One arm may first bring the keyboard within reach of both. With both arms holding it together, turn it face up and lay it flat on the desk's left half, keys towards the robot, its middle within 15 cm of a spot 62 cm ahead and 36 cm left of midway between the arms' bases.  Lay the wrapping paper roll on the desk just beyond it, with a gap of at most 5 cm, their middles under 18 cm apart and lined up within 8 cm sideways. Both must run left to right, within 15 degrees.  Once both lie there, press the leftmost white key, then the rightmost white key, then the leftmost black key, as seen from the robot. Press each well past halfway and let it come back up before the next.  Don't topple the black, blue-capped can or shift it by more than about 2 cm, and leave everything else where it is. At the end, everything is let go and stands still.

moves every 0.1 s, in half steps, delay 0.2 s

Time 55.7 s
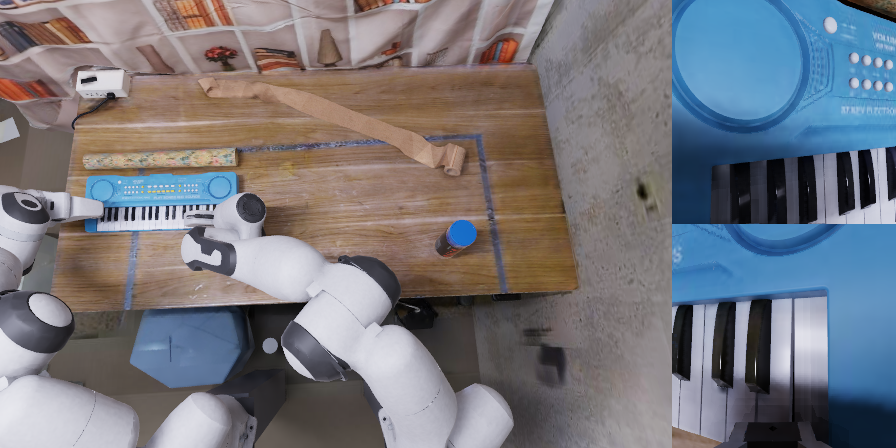C574 R415783328450586512587549508000e501671258 L337775334549586514587451495000e371666245

R496512501 L498488492
R496512501 L498490492
R496512501 L500492492
R498512501 L500492492
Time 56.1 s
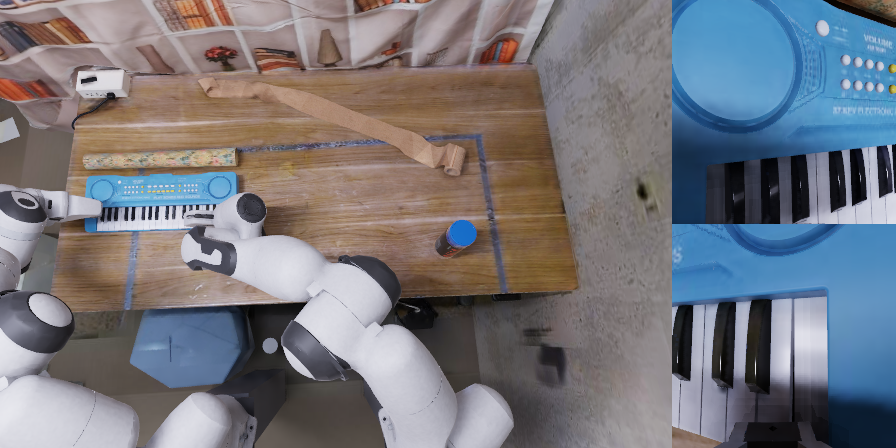C574 R415783328450586512586550507000e501671258 L337774334550586513587450495000e371666245

R499512498 L500492492
R499512498 L500494492
R499512498 L500494492
R499512498 L500494494
R499512498 L500496494
R499512498 L502496493
R499512498 L503496495
R499512498 L503496495
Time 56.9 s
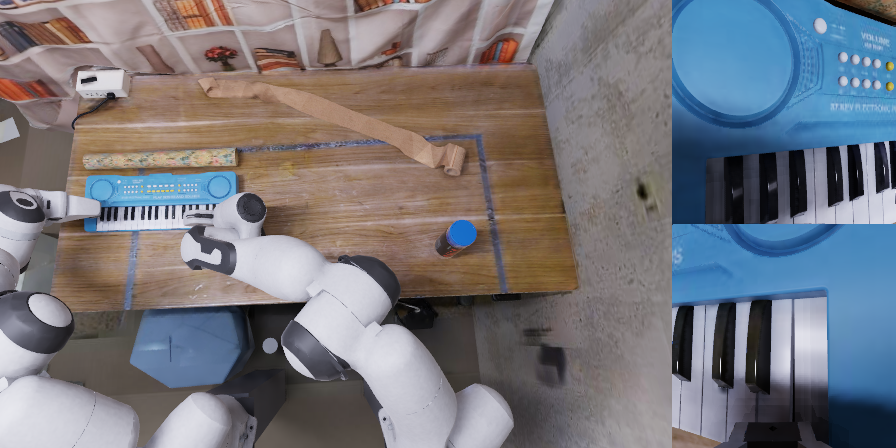C574 R415783328450585512586550507000e501672258 L336773333550586513587450495000e371666244

R499512498 L503496495
R499512498 L503496495
R499512498 L503496495
R499512498 L503496495
R499512498 L503498495
R499512498 L502500493
R499512498 L502502493
R499512498 L503502495
R499512498 L503502495
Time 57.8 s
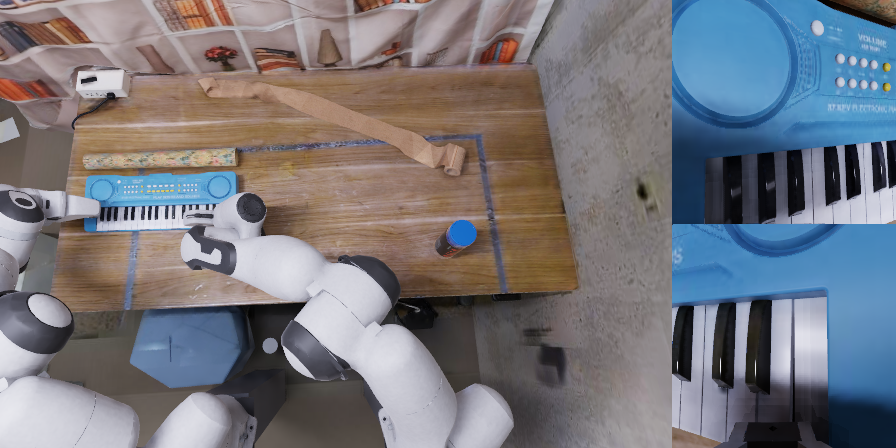C574 R415783328449585512586550507000e501671258 L336773333550586513587450495000e371666244

R499512498 L503500495
R499512498 L503500495
R508496492 L503500495
R514480484 L503502495
R527458470498500494500 L503502495
R541434458497500488500 L503502497
R546430453496500486500
R556414444495500483540 L502512499
R562406438493502481540 L500522500
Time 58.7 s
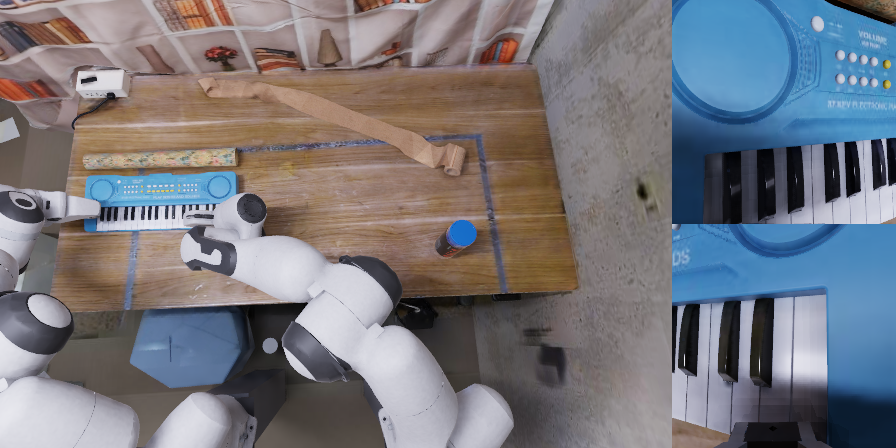C574 R416781327450586512587550508000e501669257 L336773333550586513587450495000e371665244

R566404435492502479540 L501530502
R558424445493502483540 L497528505
R557430448493502483531 L496528507
R556440452493504483513 L495528512
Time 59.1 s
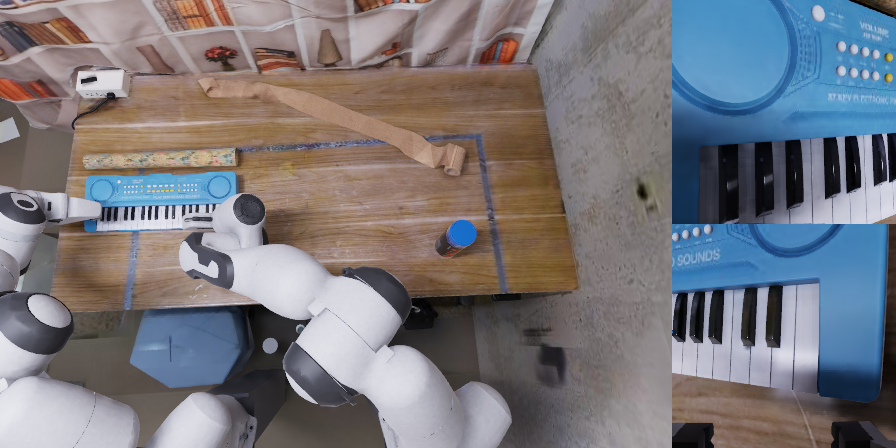C574 R420771322454588511589545508056e503659250 L337774332551585512586449496000e371665244

R554446455493504483500 L495530512
R551448458494504485500 L493530514
R545450459495504487500 L493532514
R544456464495504487500 L493530514
